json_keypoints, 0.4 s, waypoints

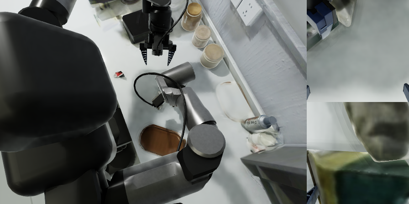R 359 34 20, 13 5 -99, -32 95 0, 85. L 331 184 93, -25 -54 -81, -91 41 1, 97. Camera 174 -158 825, 9 23 -97, 93 -37 0
{"right": {"points": [343.1, 28.3, 138.4, 375.9, -16.1, 19.5, 342.2, 83.6, 19.6]}, "left": {"points": [361.2, 248.1, 189.6, 278.1, 207.7, 93.3, 384.4, 159.6, 92.5]}}

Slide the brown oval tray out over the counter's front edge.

{"right": {"points": [321.4, 32.6, 138.4, 352.9, 14.5, 19.6, 318.2, 68.6, 19.6]}, "left": {"points": [361.2, 248.3, 189.6, 277.7, 207.9, 93.4, 384.9, 159.5, 92.6]}}
